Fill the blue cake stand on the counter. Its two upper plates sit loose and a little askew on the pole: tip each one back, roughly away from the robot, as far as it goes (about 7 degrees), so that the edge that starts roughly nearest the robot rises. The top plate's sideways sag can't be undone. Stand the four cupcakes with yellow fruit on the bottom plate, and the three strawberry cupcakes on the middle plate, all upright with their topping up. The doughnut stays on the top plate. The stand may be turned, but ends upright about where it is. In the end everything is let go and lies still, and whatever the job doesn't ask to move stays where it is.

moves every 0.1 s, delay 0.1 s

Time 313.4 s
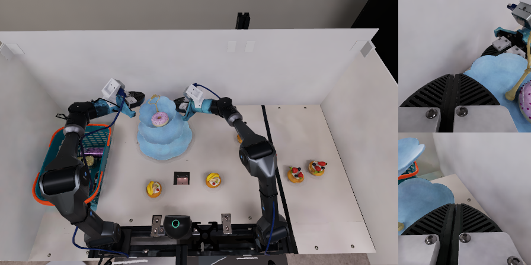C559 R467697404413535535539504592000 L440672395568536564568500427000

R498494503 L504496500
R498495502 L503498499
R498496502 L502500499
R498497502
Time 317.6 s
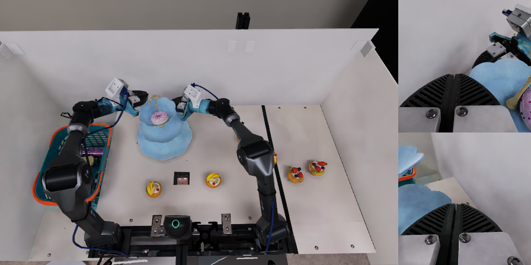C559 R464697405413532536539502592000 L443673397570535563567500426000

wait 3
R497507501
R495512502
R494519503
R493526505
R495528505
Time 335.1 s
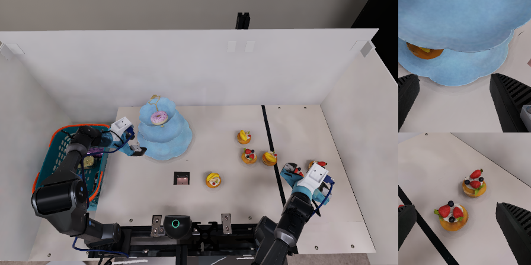C559 R597698321551557565578502437093 L434711359548581534569488429082

L552495462494474497500
L557496467501483496505
L561496471506490496500
L566495476513500496505
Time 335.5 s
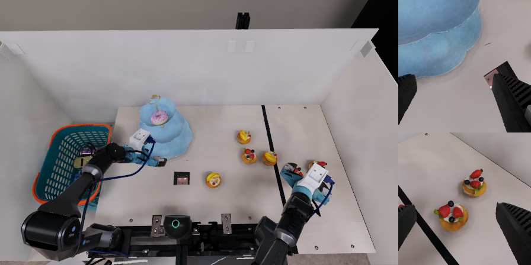C559 R597698321551557565578502437093 L454711344542582538583481448088

L570493479518507495500
L574491481522513493500
L577490482524517490500
L576491482523520488500
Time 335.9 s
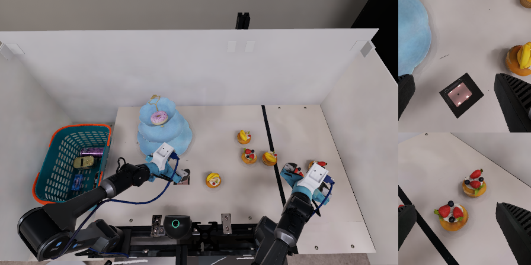C559 R597698321551557565578502437093 L478711335550573546576488437092

L574493481522522486500
L569493482519524485500
L567493480516525483500
L552493482512521486500
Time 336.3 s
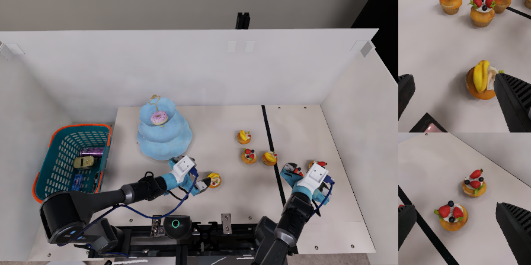C559 R597698321551557565578502437093 L501712330569555547558497419092

L538492486509516489500
L521492492505509493500
L512493496503505495500
L507492499502502497500
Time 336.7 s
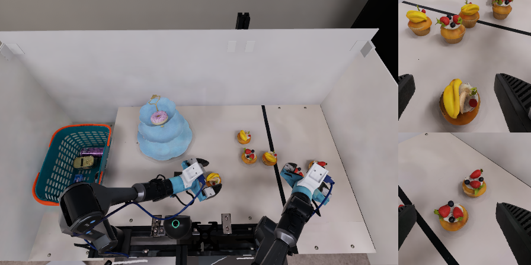C559 R597698321551557565578502437093 L511712326580545539544500410092

L506492500501501497500
L505493500
L505493500
L504493501
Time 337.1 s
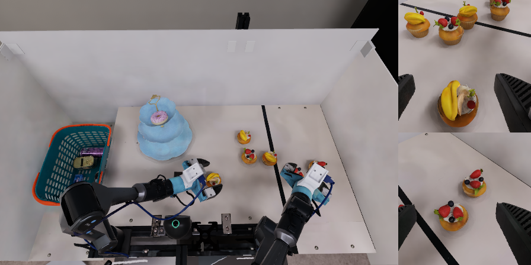C559 R597698321551557565578502437093 L512712326581545539544500410092

L504494501
L503496501
L501498500
hold
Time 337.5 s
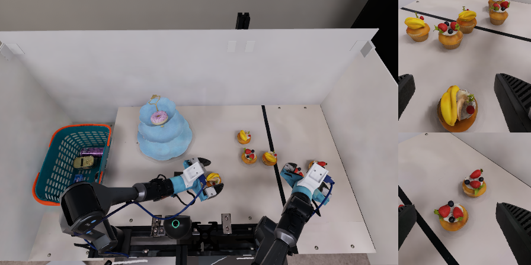C559 R597698321551557565578502437093 L513710326582543539543500410092

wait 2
L501512501
L501523502
L501535502
L498543503
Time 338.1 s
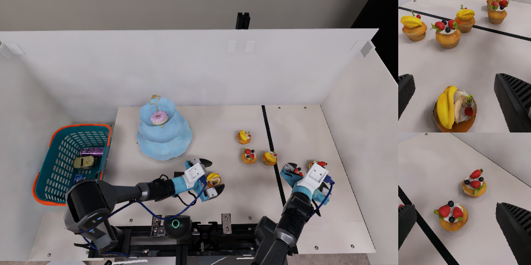C559 R597698321551557565578502437093 L514714326582542538542499409092

L496539503501499501495
L495532503501499501495
L495520504501498501493
L495513504
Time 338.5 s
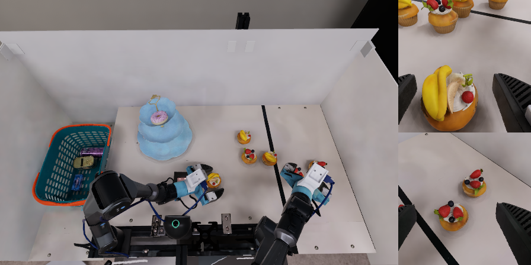C559 R597698321551557565578502437093 L515725326583542537541499409087

L494508504
L494506503
L494505503
L493505503
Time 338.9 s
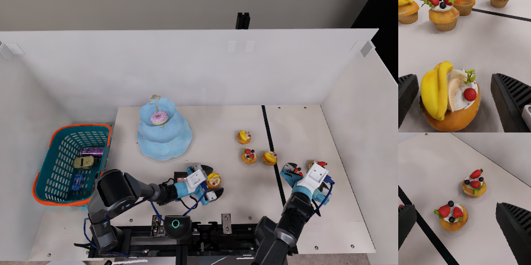C559 R597698321551557565578502437093 L515727326583542537541500409084

L493505502
L493505502
L495504502
L497502502
